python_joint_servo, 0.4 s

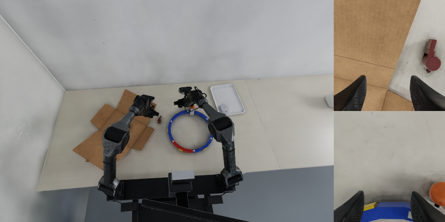R joints 17 128 -100 10 46 5, 492 -125 77, 29 19 -94, 14 -98 -16, 54. L joints -25 123 -95 2 57 -4, 428 116 85, 16 -5 -99, -35 -94 -1, 51. Camera -99 27 1070, 49 -3 -87, -7 -100 0
right.servo_j([0.293, 2.235, -1.747, 0.177, 0.811, 0.081])
right.gripper.move(0.054)
left.servo_j([-0.433, 2.147, -1.657, 0.029, 0.989, -0.065])
left.gripper.move(0.051)

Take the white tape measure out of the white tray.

right.servo_j([0.169, 2.217, -1.694, 0.234, 0.765, -0.093])
right.gripper.move(0.059)
left.servo_j([-0.536, 2.256, -1.829, 0.018, 1.097, -0.015])
left.gripper.move(0.050)
